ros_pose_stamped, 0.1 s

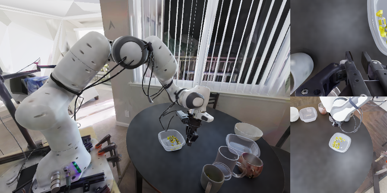R 581 -212 118, -28 -10 -96, 56 79 -24, 21. Camera 71 -507 663, 51 76 -41, 83 -56 -1
pose: {position: {x: 0.5812, y: -0.2121, z: 0.1178}, orientation: {x: -0.312, y: -0.938, z: 0.092, w: 0.116}}
gripper: {position: 0.0211}

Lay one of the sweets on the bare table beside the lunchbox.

pose: {position: {x: 0.5837, y: -0.1567, z: 0.1077}, orientation: {x: -0.377, y: -0.912, z: 0.137, w: 0.088}}
gripper: {position: 0.0219}
